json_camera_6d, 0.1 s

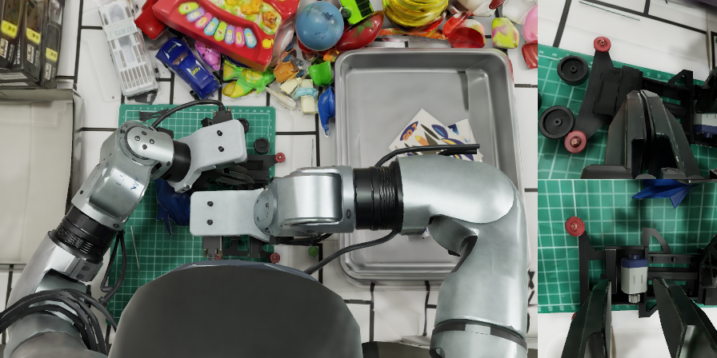R -24 57 697, -29 17 94, 3 -98 18, 28. L -30 1 718, 74 20 65, 10 92 -39, 0. Camera 734, 0 -17 -98
{"right": {"position": [-0.024, 0.057, 0.697], "rotation": [-0.956, -0.079, -0.282, 0.027, -0.983, 0.184], "gripper": 0.028}, "left": {"position": [-0.030, 0.001, 0.718], "rotation": [0.670, -0.349, -0.656, 0.095, 0.916, -0.390], "gripper": 0.000}}

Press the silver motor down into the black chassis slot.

{"right": {"position": [-0.025, 0.057, 0.694], "rotation": [-0.955, -0.086, -0.286, 0.032, -0.981, 0.189], "gripper": 0.028}, "left": {"position": [-0.031, 0.002, 0.720], "rotation": [0.676, -0.358, -0.644, 0.105, 0.912, -0.398], "gripper": 0.000}}
